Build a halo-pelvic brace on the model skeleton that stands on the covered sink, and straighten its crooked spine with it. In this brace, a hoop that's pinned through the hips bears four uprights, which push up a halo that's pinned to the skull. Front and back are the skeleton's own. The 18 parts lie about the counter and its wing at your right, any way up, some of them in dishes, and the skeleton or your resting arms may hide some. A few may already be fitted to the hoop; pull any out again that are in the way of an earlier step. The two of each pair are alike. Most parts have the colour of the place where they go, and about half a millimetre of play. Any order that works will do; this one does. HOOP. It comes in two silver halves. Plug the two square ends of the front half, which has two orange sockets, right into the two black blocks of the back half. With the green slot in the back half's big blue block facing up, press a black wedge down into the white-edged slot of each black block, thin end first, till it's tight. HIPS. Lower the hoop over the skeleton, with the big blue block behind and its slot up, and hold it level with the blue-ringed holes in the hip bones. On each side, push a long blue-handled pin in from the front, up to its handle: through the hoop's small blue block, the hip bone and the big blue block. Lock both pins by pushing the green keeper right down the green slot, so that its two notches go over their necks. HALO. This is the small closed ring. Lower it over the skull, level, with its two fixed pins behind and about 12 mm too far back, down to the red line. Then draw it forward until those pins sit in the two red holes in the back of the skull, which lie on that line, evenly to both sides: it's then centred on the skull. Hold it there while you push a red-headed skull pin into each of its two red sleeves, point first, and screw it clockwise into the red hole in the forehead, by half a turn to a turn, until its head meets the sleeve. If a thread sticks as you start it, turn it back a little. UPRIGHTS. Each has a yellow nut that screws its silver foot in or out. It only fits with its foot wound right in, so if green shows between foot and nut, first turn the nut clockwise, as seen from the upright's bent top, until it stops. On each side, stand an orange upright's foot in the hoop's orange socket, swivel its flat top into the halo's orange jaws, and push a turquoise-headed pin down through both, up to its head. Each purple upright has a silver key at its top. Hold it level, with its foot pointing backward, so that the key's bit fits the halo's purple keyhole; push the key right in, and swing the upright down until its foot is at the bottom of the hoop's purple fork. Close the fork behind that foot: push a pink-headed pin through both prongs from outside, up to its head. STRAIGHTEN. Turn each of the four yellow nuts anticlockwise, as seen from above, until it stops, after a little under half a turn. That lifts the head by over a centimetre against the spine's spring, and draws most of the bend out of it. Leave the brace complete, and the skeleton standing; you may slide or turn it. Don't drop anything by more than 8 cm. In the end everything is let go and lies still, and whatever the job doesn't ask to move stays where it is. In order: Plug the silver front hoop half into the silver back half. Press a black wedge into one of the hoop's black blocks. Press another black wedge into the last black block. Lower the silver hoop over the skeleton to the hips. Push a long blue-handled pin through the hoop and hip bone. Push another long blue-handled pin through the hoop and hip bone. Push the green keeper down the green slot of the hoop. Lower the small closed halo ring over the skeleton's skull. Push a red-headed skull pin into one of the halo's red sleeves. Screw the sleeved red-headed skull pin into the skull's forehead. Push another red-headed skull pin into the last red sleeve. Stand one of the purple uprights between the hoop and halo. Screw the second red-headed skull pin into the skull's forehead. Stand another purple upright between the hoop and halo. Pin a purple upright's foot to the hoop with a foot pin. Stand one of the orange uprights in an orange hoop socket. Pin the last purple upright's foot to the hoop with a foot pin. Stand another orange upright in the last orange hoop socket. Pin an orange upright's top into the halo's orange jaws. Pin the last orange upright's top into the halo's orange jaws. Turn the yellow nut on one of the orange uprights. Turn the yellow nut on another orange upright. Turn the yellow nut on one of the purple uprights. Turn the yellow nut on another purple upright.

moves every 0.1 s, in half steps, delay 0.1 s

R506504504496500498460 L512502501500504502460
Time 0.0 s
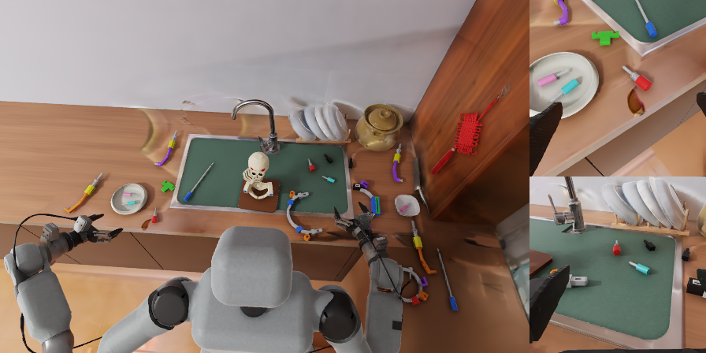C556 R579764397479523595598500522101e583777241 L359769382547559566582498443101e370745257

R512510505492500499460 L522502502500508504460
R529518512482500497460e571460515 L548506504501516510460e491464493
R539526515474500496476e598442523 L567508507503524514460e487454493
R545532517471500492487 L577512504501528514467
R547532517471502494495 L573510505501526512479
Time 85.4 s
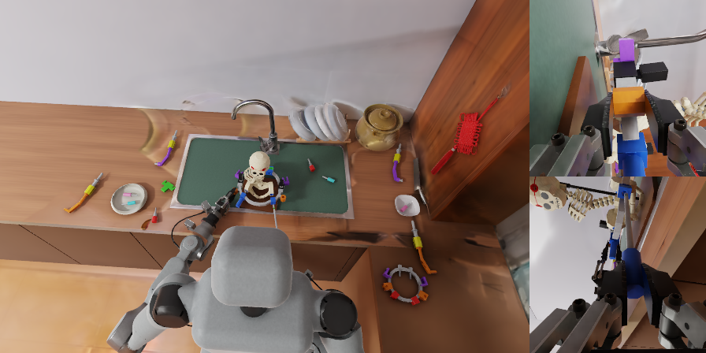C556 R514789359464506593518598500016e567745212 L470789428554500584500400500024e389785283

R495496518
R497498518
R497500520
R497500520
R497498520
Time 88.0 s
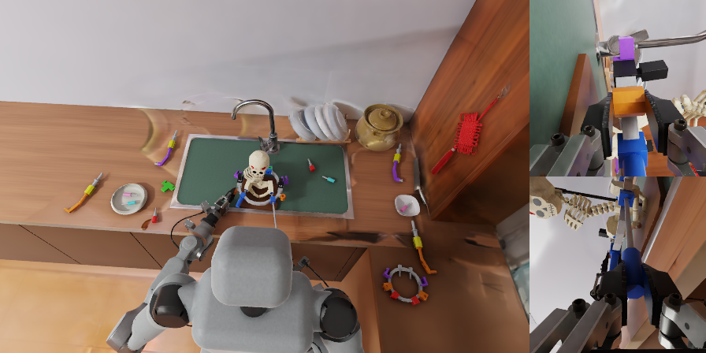C556 R512789372465506593517598500016e569759219 L469789428554500584500400500024e389784282

hold
R500500494e504494498
hold
hold
hold
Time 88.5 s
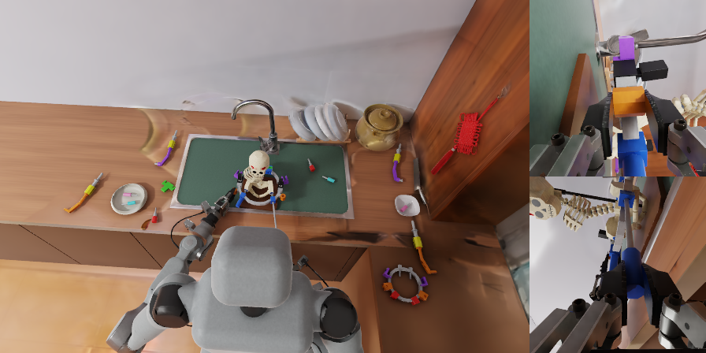C556 R512789372465506593518598500016e569760220 L469789428555500584500400500024e389784283

hold
R502500496500496500490
R506500494
R506500494500494500490
R506500494500494502490
R504502496
hold
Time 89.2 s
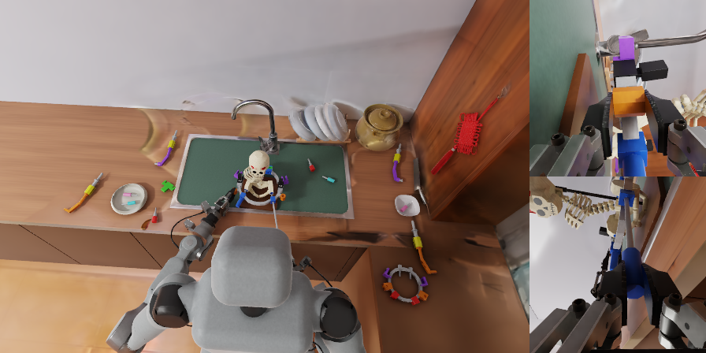C556 R514789371462506592517599501016e572759220 L469789428555500584500400500024e389784283

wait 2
R498500502
R498498506
R499498508
R497500510
R497500510
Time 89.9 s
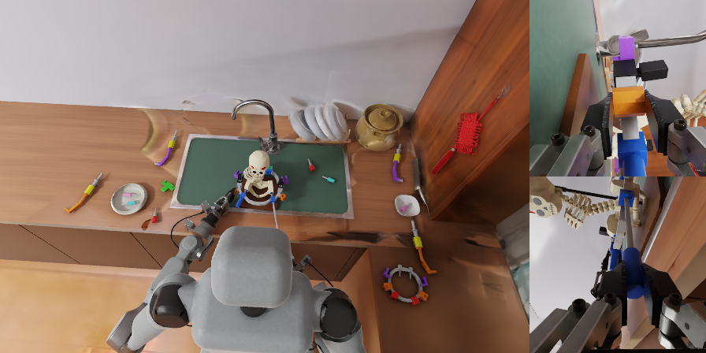C556 R514789372461506592517599501016e573759220 L469789428555500584500400500024e389784283

R497500510
R497500510
R497498510
R497498510
R497500510
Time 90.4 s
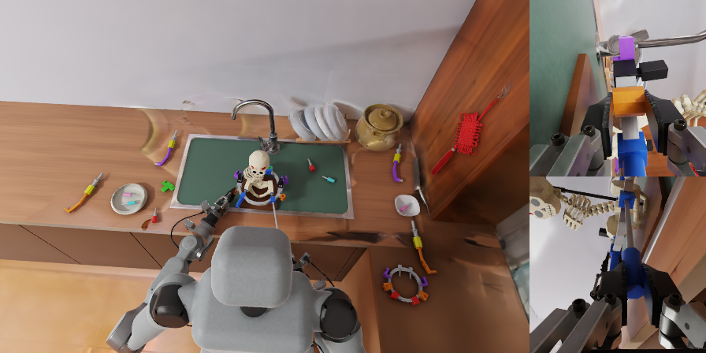C556 R513789374461506592517598501016e572762222 L469789428555500584500400500024e389784283

R497500514
R497498516
R497498518
R497500520
R497500520
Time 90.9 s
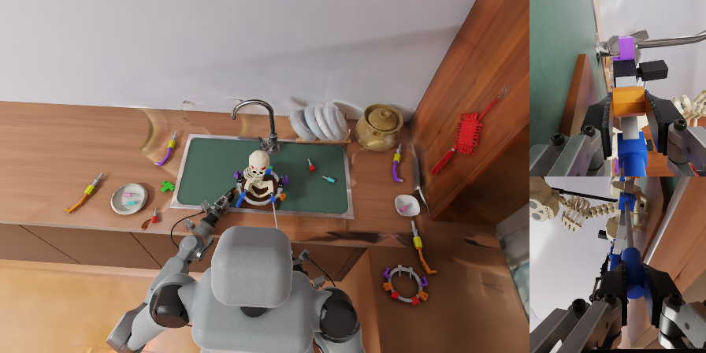C556 R513789377461506592517599501016e571765224 L469789428554500584500400500024e389784283

R497500518
R495500518
R495498518
R497498514
R497498514
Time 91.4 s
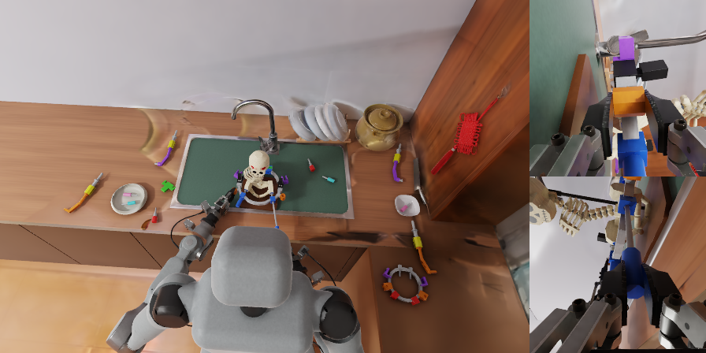C556 R512789381461506592517598501016e571770227 L469789428554500584500400500024e389784283

R497498516
R499498514e509512515
R499498508e511506509
hold
hold
